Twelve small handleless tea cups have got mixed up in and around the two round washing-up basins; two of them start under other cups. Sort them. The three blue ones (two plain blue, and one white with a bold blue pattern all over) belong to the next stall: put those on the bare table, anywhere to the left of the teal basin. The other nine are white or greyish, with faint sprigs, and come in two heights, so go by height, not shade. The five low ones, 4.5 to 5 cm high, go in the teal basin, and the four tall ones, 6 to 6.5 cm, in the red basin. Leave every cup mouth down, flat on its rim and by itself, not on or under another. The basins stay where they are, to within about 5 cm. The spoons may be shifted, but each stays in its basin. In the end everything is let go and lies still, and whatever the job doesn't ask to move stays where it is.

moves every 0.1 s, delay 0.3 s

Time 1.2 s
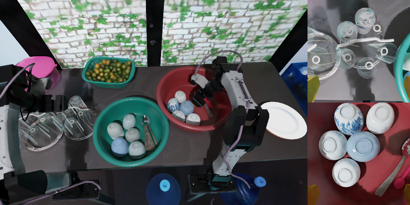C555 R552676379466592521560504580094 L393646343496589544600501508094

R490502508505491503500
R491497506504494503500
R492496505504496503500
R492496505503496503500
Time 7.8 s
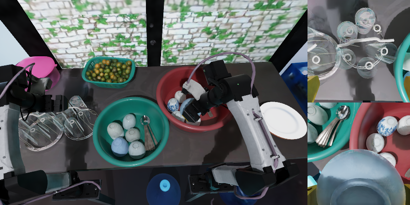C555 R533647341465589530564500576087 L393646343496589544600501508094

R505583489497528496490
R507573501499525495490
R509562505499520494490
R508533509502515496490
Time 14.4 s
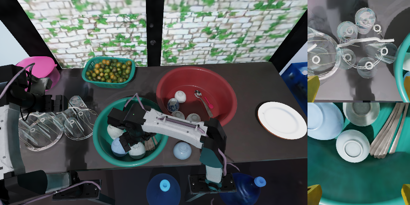C555 R478679322494599512584498555089 L393646343496590544600501508094

R494498503500502503500
R494498503
R495499503
R497499502
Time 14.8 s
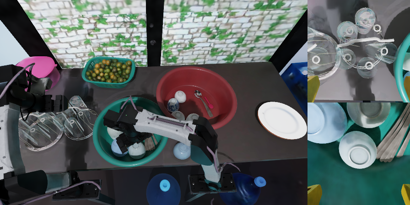C555 R474685322497600508583498555089 L393646343496590544600501508094

R498500502
R499501502
R499501501
hold
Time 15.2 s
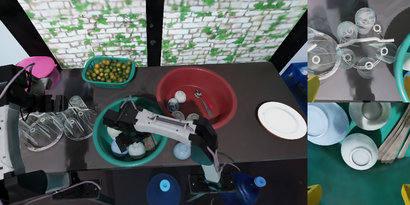C555 R473684323496600509584499555089 L393646343496590544600501508094

hold
hold
hold
hold
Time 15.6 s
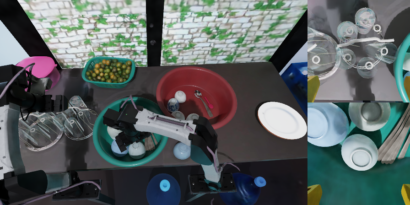C555 R473684323495600509584499554089 L393646343496590544600501508094

R500524500
R501548500
R510563497498500495500
R515562496497500493500
R511549497498499495500
R511540497498499495500
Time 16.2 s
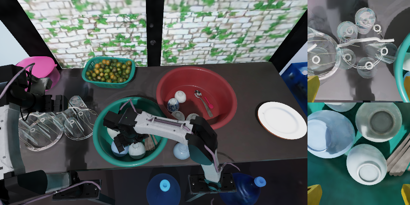C555 R470692324491599510584503554089 L393646343496590544600501508094

R511524496498499495500
R511514496498499495500
R510509496499499496500
R510508496499499496500
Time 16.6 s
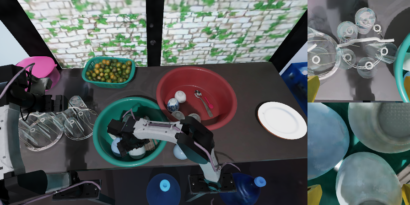C555 R470707325492599509585502553089 L393646343496590544600501508094

R510508496499499496500
R510508496499499497500
R509507496499499497500
R505504498
hold
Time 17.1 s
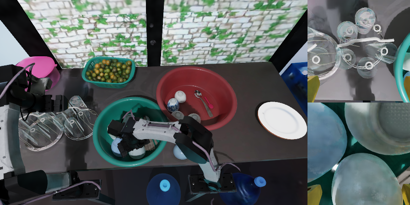C555 R471708324493599509585501553089 L393646343496590544600501508094

hold
hold
hold
hold
hold
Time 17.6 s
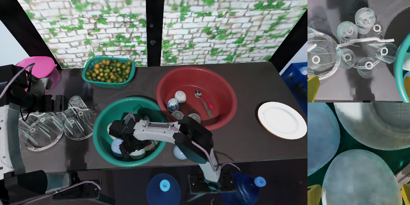C555 R473710324496600508585499553089 L393646343496590544600501508094

R500499500500500500460
R500499500500500500460
R500499500500500500460
R500499500500500500460
R500499500500500500460
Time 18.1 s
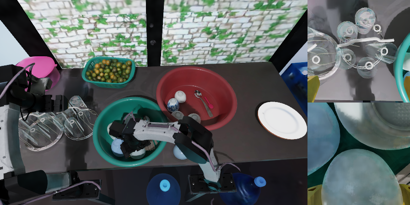C555 R473710323496600508584499553079 L393646343496590544600501508094

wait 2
R494479502501500504490
R488458505503500507490
R488440505503500508490
R488427506504500509490
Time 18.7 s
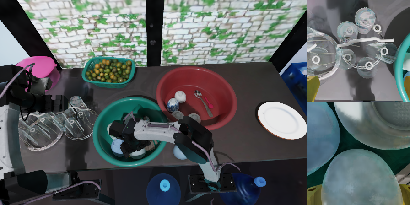C555 R473710323496600508584499554079 L393646343496590544600501508094

R494413509504500510490
R501405512505500510490
R514406524505501511490
R526409533506501511490
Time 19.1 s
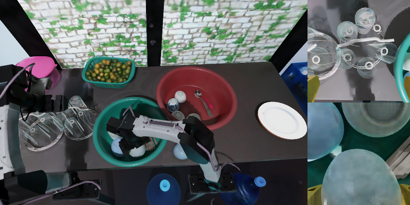C555 R473698323498600506584498554079 L393646343496590544600501508094

R542426545506500510490
R551442551507499509490
R560465553505497505490
R564480551504496501490
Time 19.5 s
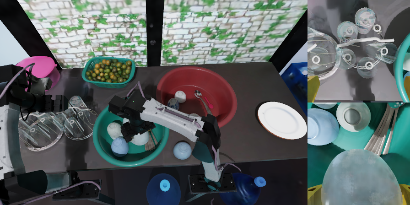C555 R481672331495600508586500551079 L393646343496590544600501508094

R565489551503495500490
R565493550503494500490
R564498552503493500490
R562501554503493500490
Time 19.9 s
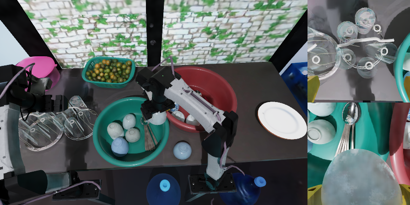C555 R502664350493599512588501547079 L393646343496590544600501508094

R560502556503493500490
R558503559504493500490
R554515557503493500490
R551526554501493500490
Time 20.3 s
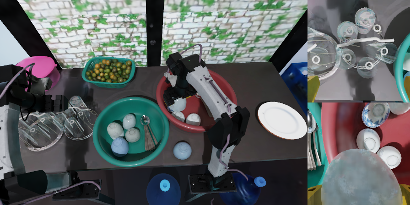C555 R526665368495599512589499545079 L393646343496590544600501508094

R537548541498493500490
R526564530496494501490
R512564512495495501490
R503558502494496501490
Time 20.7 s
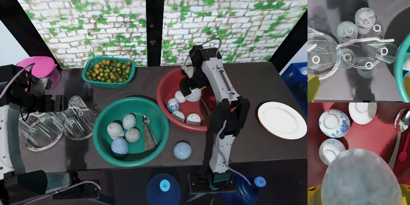C555 R546673386496599512589498546079 L393646343496590544600501508094

R498534498496497501490
R498514498
R498502501
R498500502
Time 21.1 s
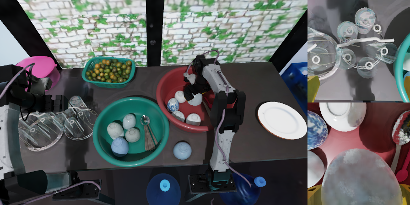C555 R552693391496600508587499549079 L393646343496590544600501508094

R498500502
R498500502
R498500502
hold
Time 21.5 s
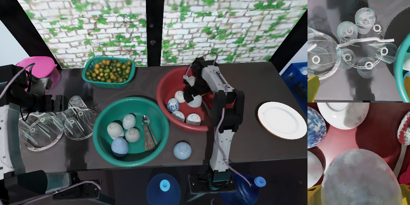C555 R552695391496600506586500550079 L393646343496590544600501508094

hold
hold
hold
hold
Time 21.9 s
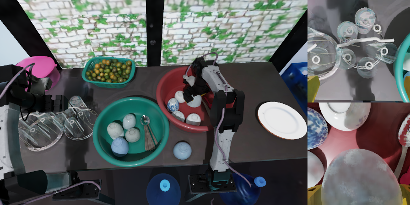C555 R551695391495600507586501551079 L393646343496590544600501508094

R500515500
R499529498
R499537493
R499536491497500500490
R499527496
R499522496
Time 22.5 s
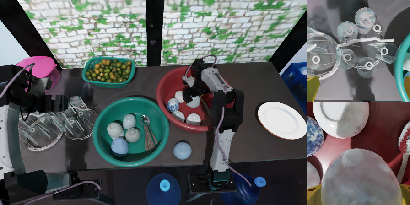C555 R551700393495599510586500551079 L393646343496590544600501508094

R499513496
R500508496
R500504496
R500503496
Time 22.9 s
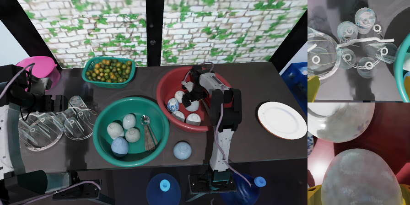C555 R551708392495599509586500551079 L393646343496590544600501508094

R500503496
R500503496
R499503496
R499502497
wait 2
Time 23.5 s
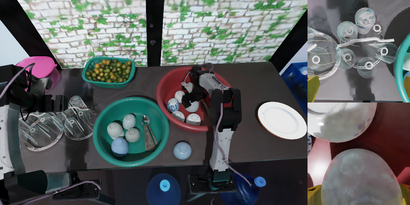C555 R551710392495600508586500551079 L393646343496590544600501508094

R500501498
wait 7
R500501499499501500514 L513500496498501500500
R500501499499501500514 L527500493497502500500
R499484505503500500512 L551500486496505500500
R498464515508500501500 L565498480497505500500
